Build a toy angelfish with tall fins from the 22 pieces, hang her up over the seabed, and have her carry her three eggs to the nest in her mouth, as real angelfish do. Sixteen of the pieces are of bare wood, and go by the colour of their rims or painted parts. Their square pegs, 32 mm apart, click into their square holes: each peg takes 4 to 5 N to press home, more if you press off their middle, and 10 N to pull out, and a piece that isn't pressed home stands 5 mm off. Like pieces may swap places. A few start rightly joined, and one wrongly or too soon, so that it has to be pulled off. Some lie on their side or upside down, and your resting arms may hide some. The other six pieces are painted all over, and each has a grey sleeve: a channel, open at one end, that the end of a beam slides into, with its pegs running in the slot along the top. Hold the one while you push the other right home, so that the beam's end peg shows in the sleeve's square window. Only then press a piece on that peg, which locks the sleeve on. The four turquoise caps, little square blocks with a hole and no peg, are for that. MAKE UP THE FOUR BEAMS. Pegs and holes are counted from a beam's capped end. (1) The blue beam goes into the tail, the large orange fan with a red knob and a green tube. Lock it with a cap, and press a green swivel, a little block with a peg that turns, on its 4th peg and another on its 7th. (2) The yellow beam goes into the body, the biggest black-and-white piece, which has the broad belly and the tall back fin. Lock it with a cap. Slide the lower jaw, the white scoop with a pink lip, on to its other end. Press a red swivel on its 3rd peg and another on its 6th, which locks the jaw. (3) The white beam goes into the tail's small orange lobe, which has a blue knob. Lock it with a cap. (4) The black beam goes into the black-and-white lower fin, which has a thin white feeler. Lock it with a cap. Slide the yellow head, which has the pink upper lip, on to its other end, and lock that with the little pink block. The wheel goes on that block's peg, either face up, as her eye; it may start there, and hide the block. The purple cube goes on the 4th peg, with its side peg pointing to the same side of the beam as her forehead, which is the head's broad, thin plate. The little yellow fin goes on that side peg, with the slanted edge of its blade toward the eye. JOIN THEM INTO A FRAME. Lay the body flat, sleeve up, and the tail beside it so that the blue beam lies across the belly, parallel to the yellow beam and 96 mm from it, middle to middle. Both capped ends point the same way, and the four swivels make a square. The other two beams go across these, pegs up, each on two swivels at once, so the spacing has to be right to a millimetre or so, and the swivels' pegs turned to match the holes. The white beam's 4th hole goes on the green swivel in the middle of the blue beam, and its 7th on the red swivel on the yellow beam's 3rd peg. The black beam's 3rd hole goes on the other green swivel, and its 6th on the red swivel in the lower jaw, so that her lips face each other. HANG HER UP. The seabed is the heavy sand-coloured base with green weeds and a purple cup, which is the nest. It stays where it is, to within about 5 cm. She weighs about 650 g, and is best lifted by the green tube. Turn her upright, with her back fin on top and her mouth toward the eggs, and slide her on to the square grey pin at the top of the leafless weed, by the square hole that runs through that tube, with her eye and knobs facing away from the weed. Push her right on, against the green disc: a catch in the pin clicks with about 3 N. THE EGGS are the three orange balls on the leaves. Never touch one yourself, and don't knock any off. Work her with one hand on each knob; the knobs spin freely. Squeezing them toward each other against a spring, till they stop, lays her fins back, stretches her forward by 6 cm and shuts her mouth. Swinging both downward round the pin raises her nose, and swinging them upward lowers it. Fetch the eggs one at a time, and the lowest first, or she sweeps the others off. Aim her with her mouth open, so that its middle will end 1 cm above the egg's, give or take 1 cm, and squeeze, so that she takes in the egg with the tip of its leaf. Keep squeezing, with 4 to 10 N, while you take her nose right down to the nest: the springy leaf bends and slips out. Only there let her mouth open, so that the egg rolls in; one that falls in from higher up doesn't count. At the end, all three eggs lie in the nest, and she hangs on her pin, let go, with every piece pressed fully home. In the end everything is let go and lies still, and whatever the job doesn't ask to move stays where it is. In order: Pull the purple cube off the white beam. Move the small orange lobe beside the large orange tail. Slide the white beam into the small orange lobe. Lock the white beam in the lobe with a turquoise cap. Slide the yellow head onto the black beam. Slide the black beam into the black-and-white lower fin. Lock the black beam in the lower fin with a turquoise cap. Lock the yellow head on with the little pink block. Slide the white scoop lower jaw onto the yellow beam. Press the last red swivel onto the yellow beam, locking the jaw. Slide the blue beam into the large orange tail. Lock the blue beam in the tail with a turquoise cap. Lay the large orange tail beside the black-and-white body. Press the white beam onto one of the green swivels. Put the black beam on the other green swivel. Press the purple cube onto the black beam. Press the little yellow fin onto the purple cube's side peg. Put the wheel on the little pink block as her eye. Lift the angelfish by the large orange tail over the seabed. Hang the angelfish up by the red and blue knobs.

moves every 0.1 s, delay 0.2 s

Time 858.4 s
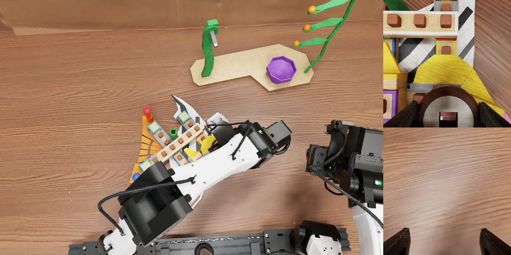C570 R578683301505587549599501488060 L514697312470588537576499565051

R500497501 L496504499
R500497501 L496503500
R501497501 L496503500
R501497501 L496503499
R500497501 L497503499
R500497501 L497503499
R501497501 L497502500
R501497501 L496502500
R500497501 L496503500
R500497501 L497502500
R501497501 L497502500
R500497501 L496503501
R500497501 L496503502500499500490
R501497501 L496503501
R501497501 L495503501
